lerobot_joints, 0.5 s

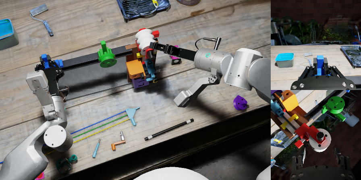R joints 97 72 -69 -117 -11 -15 55, 477 -167 426, 72 47 -51, 3 71 70, 67. L joints -84 55 87 -120 -86 0 61, 573 176 386, 100 -4 1, -4 -100 2, 14. Camera 119 34 1067, 37 -12 -92, -31 -95 0
{"right_j1.pos": 97.2, "right_j2.pos": 71.8, "right_j3.pos": -68.8, "right_j4.pos": -117.1, "right_j5.pos": -10.6, "right_j6.pos": -14.9, "right_j7.pos": 55.4, "right_grip.pos": 96, "left_j1.pos": -83.6, "left_j2.pos": 55.1, "left_j3.pos": 87.1, "left_j4.pos": -120.1, "left_j5.pos": -85.8, "left_j6.pos": -0.2, "left_j7.pos": 61.0, "left_grip.pos": 20}

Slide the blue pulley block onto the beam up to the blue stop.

{"right_j1.pos": 97.2, "right_j2.pos": 71.8, "right_j3.pos": -68.8, "right_j4.pos": -117.1, "right_j5.pos": -10.6, "right_j6.pos": -14.9, "right_j7.pos": 55.4, "right_grip.pos": 96, "left_j1.pos": -83.6, "left_j2.pos": 54.0, "left_j3.pos": 87.1, "left_j4.pos": -120.0, "left_j5.pos": -85.6, "left_j6.pos": 0.2, "left_j7.pos": 62.2, "left_grip.pos": 0}
